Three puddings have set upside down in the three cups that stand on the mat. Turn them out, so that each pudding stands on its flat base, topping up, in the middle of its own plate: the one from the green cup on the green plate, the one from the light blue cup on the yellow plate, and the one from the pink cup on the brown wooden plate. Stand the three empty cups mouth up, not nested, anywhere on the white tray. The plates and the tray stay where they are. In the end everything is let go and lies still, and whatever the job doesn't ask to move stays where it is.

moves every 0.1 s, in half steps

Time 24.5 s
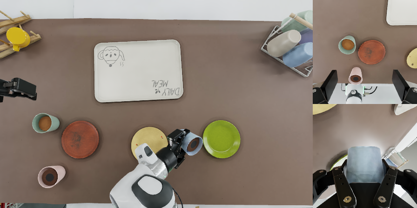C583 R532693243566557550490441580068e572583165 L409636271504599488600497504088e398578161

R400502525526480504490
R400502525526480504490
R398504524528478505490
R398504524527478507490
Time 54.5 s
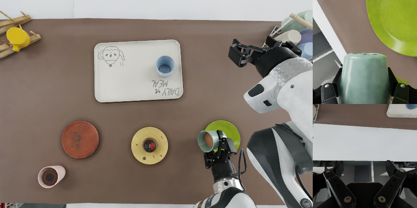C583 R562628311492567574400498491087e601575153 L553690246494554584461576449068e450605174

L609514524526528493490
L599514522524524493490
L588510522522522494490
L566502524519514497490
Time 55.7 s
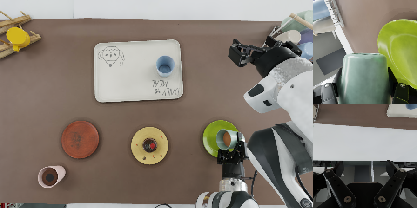C583 R562628311492567574400498491087e601575153 L574696246518540590457585470068e457615174

L537494521514506497490
L531492521513504499490
L526490521512502498490
L524488520512502498490
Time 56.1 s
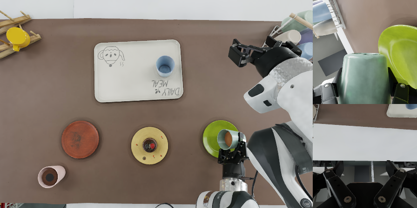C583 R562628311492567574400498491087e601575153 L575697246520539590457586472068e458616174

L524488520512502498490
L523490522512502498490
L520492519509500499490
L516496513506500500490
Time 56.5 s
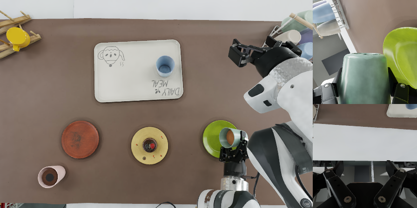C583 R562628311492567574400498491087e601575153 L577696248521536591457587475068e459617174

L510496508
L505494504
L497494503
L495494502
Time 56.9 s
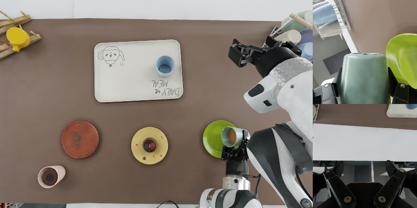C583 R562628311492567574400498491087e601575153 L579696249521535591458588476068e460619174

L494496500
L494498500
L492498499
L494498500
L494498498
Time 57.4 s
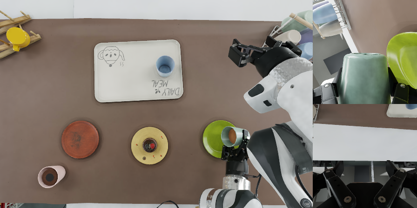C583 R562628311492567574400498491087e601575153 L579696249521535591457587477068e460619174

L494498498
L494498498
L495498496
L496506500497496492490
L495514502494494483490
L495524502493490476490
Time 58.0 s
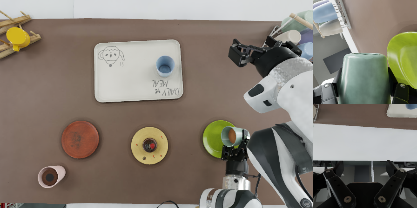C583 R562628311492567574400498491087e601575153 L579696249521534592458588476068e460619174

L496534505491490473490
L496532505485476436490
L498526506477462401490
L500518504477458379490
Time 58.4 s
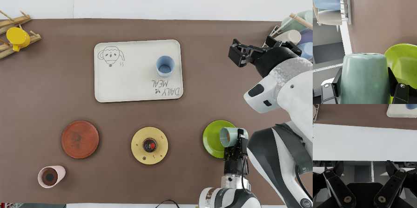C583 R562628311492567574400498491087e601575153 L578699250520535592492594466068e461620174

L500512504484466399490
L501510503485466397490
L502510501490474423490
L503510499489472409490
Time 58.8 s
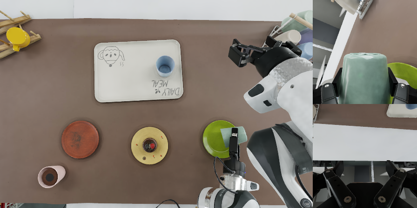C583 R562628311492567574400498491087e601575153 L578698250521531593542583463068e461621174

L504510500492480428490
L504510500490476410490
L503512499492480428490
L477508499496484434490
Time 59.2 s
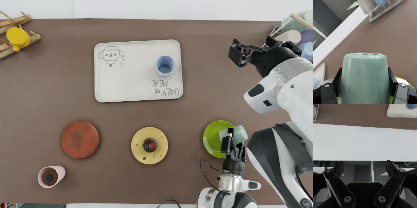C583 R562628311492567574400498491087e601575153 L578698251521526594574558467068e461621174

L451506500497486443490
L455504499495482416490
L464500499490478389490
L476484501489484408490
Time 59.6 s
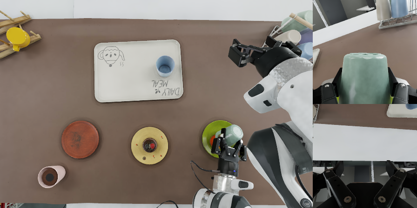C583 R562628311492567573400498491087e601575153 L574698251521519596594522475068e461620174

L486476503490490438490
L493454508490496460490
L497432514491498468490
L496418516492498471490
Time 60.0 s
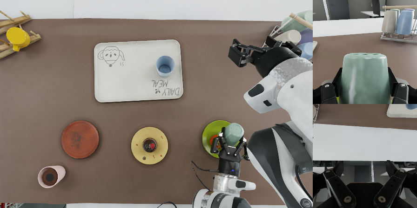C583 R562628311492567573400498491087e601575153 L573691253521516596598501479068e459618175

L495416517490498472490
L496448509489500478490
L493480502490500487490
L493506497490500492490
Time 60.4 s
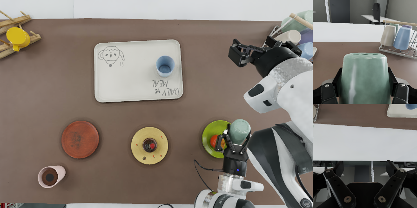C583 R562628311492567573400498491087e601575153 L574680255521514597598493480068e456613175

L492520493490502494490
L492522493490502494490
L493518495491502494490
L493512497493500497490
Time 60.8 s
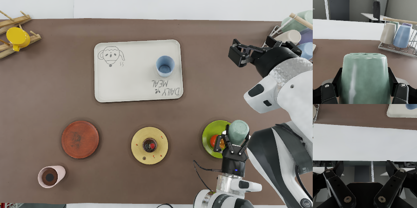C583 R562628311492567573400498491087e601575153 L574682254522516596597491479068e456613175

L494504500494500498490
hold
L498496499
hold
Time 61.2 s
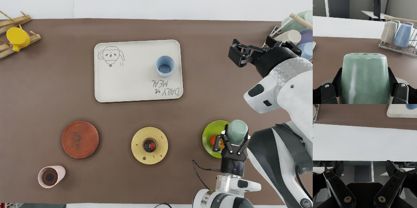C583 R562628311492567573400498491087e601575153 L573682255522518596597489479068e455612175

hold
hold
hold
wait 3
L502500501510508545490
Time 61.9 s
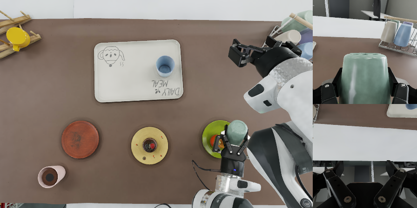C583 R562628311492567573400498491087e601575153 L572682254522518596597491479068e455612175

L502500501522516591490
L502500501529522623490
L504500501524518602490
L504496500526520609490
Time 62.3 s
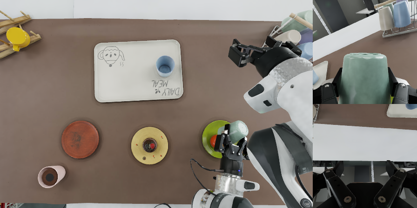C583 R562628311492567573400498491087e601575153 L572683254522519596587541472068e455612175

L506492500529524621490
L506490500532526635490
L506490500527522605490
L508490501527522610490
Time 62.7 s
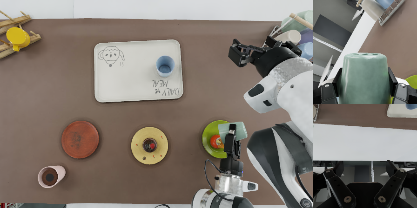C583 R562628311492567573400498491087e601575153 L572683254521519596545585473068e456612173

L508492501529524617490
L506492500524518596490
L506492500526520607490
L509490499529524617490
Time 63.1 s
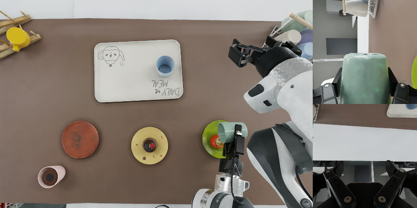C583 R562628311492567573400498491087e601575153 L571683255521519596492598482068e456611172

L509492499524520596490
L509490499526522607490
L509490499529522617490
L509492499524518596490
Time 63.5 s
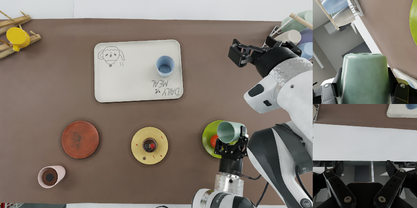C583 R562628311492567573400498491087e601575153 L571683255521519596441581497068e456611171

L483490510510504566490
L456490524499488540490
L432488535495480530490
L419486541494476526490
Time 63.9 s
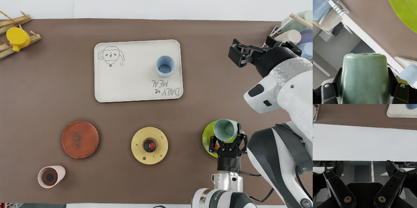C583 R562628311492567573400498491087e601575153 L565684258512524596425566493068e455610171

L410490542493474523490
L405494540493474523490
L404498537493476523490
L404500535494478521490
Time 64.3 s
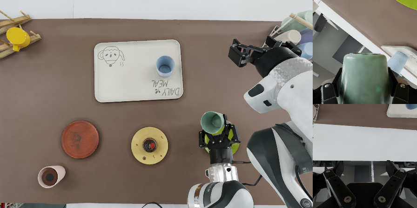C583 R562628311492567573400498491087e601575153 L552684264497530595422559479068e453607172

L404500535492478520490
L404500535492478520490
L404500535492478520490
L404500535492478520490
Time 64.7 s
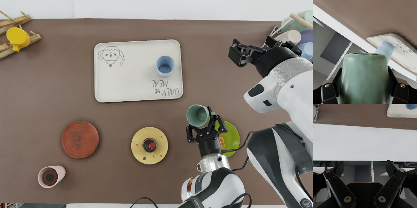C583 R562628311492567573400498491087e601575153 L538685270483534592421552467068e450605174

L405502533492480520490
L407504534493480519490
L407504534493480519490
L407504534492480520490
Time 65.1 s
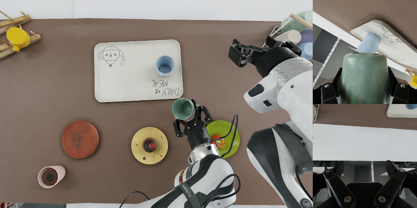C583 R562628311492567573400498491087e601575153 L525687276471537588423545456068e447604176

L407506534492480520490
L407506534492480520490
L408506532492480520490
L409508533490480520490
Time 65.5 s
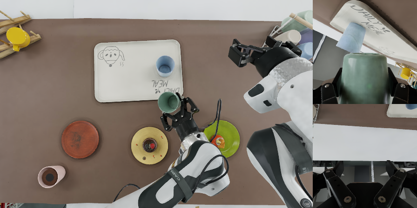C583 R562628311492567573400498491087e601575153 L511689282459538583425538445068e445604178

L411508534490480520490
L411510534490480520490
L413514534490480520490
L415518535488478519490
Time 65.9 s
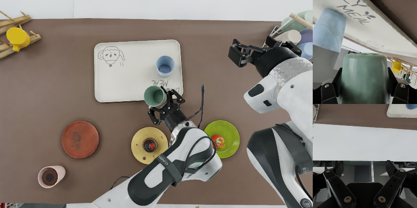C583 R562628311492567573400498491087e601575153 L497690287447539576430530436068e444604181

L417522536488478519490
L418526538487478521490
L424528541487476521490
L427530544487474521490
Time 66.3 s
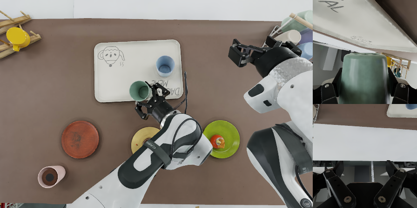C583 R562628311492567573400498491087e601575153 L482693291436539566436521426068e442606184

L430532545487472523490
L432534546487472523490
L435538545484470524490
L444538542484470524490
